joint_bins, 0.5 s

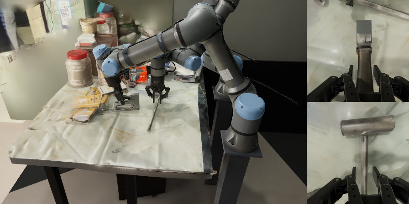R joints -49 -101 -128 -41 90 134, 417 -47 25, 0 0 -100, -100 7 0, 36. L joints -94 -124 -82 -80 85 162, 599 28 61, -29 -7 -96, -24 97 0, 44. Camera 305 1125 771, 10 -84 -54, -99 -12 0

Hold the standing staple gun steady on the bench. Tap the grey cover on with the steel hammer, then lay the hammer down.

128 160 149 75 128 128 255 130 131 172 80 129 130 254
